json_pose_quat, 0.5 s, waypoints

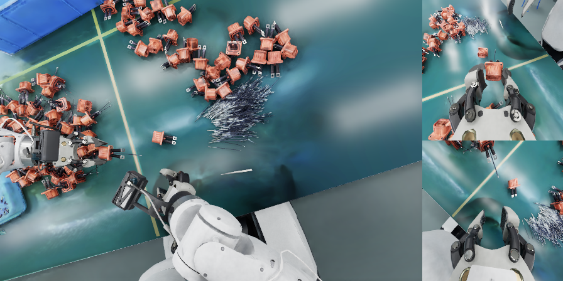R 236 -30 123, 49 47 -73, 68 -73 -1, 35. L 362 118 103, -31 -86 -41, -94 35 -3, 34. Camera 209 -269 713, 14 17 -98, -32 -93 -21
{"right": {"position": [0.236, -0.030, 0.123], "rotation": [0.137, -0.868, -0.338, -0.338], "gripper": 0.035}, "left": {"position": [0.362, 0.118, 0.103], "rotation": [0.438, 0.474, -0.694, 0.318], "gripper": 0.034}}

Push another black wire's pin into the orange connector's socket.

{"right": {"position": [0.235, -0.032, 0.121], "rotation": [0.137, -0.869, -0.336, -0.336], "gripper": 0.036}, "left": {"position": [0.396, 0.191, 0.105], "rotation": [0.388, 0.586, -0.585, 0.404], "gripper": 0.000}}
